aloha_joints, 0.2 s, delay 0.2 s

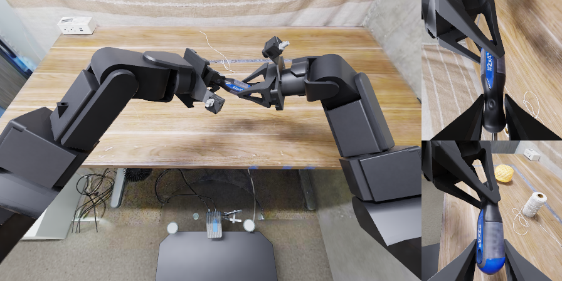R joints -27 19 16 -92 -50 55 60, 553 -53 187, 27 85 -45, 96 -26 9, 32. L joints 39 -24 -39 111 -34 -62 -4, 563 10 203, 49 -71 -51, -36 37 -86, 26. Torso joints 13. Base. Camera 218 25 517, 50 0 -87, 0 -100 0
[0.673, -0.426, -0.673, 1.933, -0.597, -1.077, -0.072, 0.26, -0.470, 0.325, 0.281, -1.601, -0.876, 0.952, 1.040, 0.32, 0.013, 0.000, 0.000, 0.000]

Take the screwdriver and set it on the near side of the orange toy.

[0.676, -0.428, -0.676, 1.934, -0.598, -1.079, -0.066, 0.00, -0.470, 0.326, 0.285, -1.601, -0.877, 0.948, 1.042, 0.70, 0.013, 0.000, 0.000, 0.000]
